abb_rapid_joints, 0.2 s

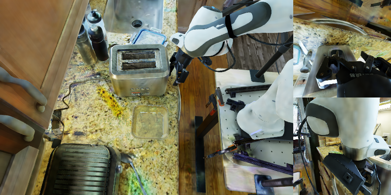R joints -23 -11 -2 -155 44 146 -74, 412 -128 98, 30 28 -91, -26 94 21, 88. Camera 494 360 850, 3 -45 -89, -100 -8 0
MoveAbsJ [-22.5,-11.4,-1.8,-154.5,43.6,145.8,-74.3], vmax, fine, tool0;
g_MoveTo 88.3;

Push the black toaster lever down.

MoveAbsJ [-21.9,-9.0,-2.0,-154.3,45.6,147.3,-76.3], vmax, fine, tool0;
g_MoveTo 88.5;
